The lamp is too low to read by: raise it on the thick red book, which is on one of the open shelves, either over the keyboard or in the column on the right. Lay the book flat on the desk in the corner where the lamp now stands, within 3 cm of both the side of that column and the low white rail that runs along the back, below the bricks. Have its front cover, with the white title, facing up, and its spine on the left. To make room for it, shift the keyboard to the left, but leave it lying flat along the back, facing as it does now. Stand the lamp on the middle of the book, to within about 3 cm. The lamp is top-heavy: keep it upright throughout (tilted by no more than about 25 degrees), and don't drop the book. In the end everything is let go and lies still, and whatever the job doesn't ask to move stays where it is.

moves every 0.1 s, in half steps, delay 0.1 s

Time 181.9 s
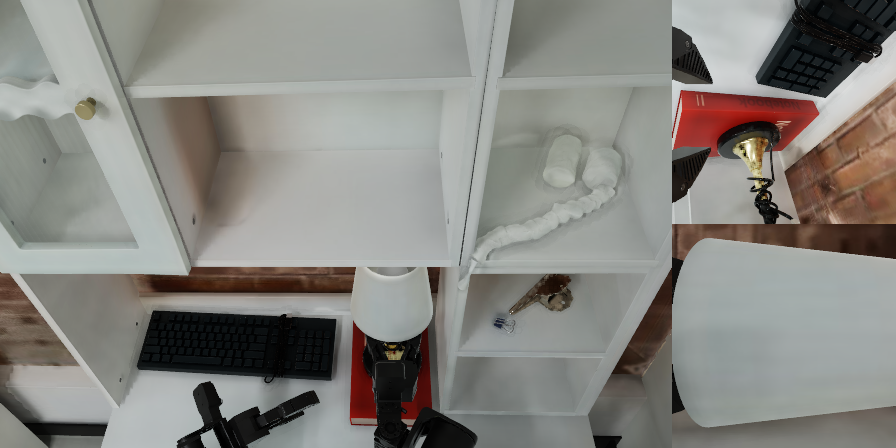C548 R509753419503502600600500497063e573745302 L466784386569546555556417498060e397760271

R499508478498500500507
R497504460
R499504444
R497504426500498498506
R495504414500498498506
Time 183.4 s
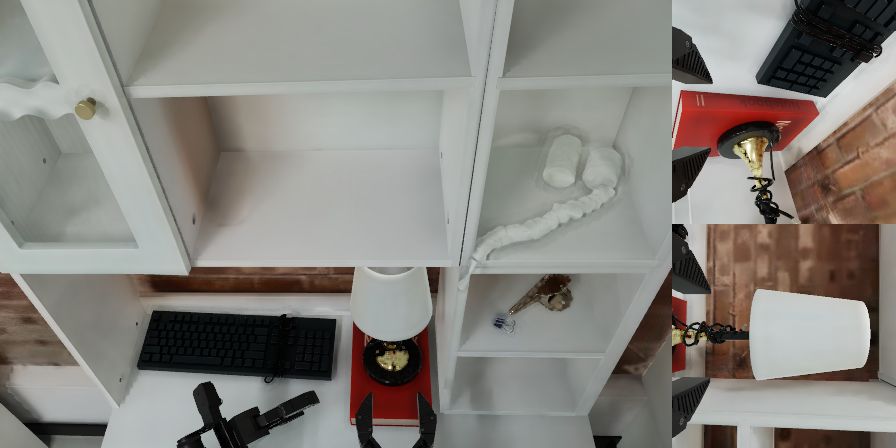C548 R507753376502503600600500498079e585754288 L466784386569546555556417498060e397760271

hold
hold
hold
hold
hold
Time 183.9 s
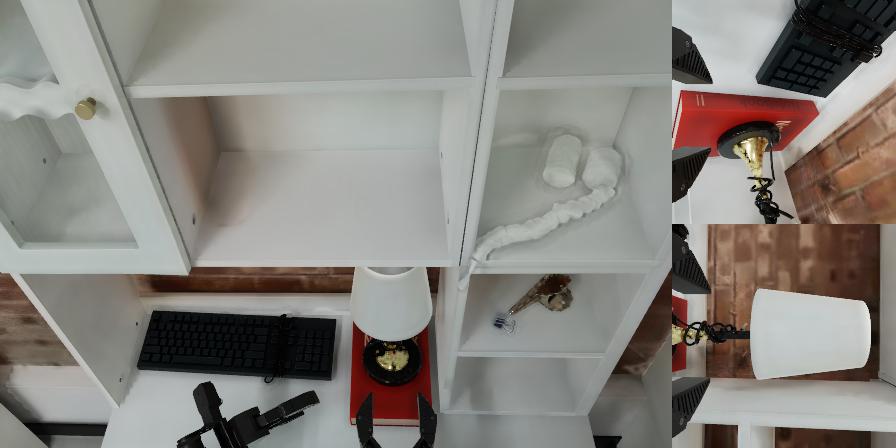C548 R507753376503503600600499497079e586754288 L466784386569546555556417498060e397760271

hold
hold
hold
hold
hold
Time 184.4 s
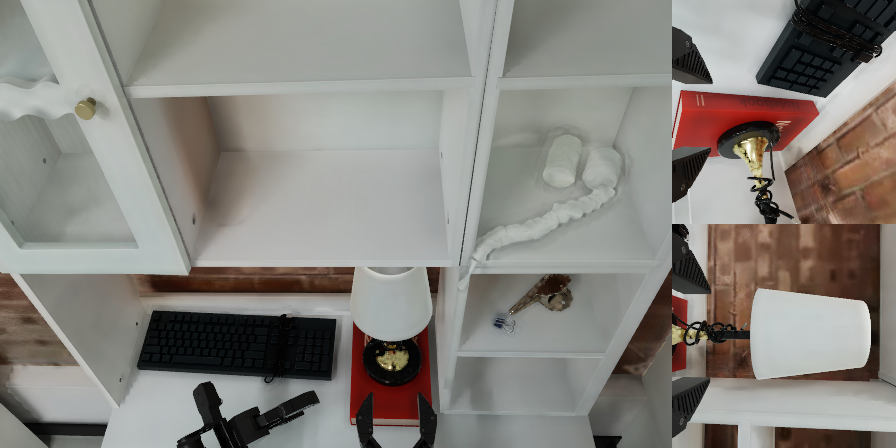C548 R507753376503503600600499497079e586754288 L466784386569546555556417498060e397760271

done
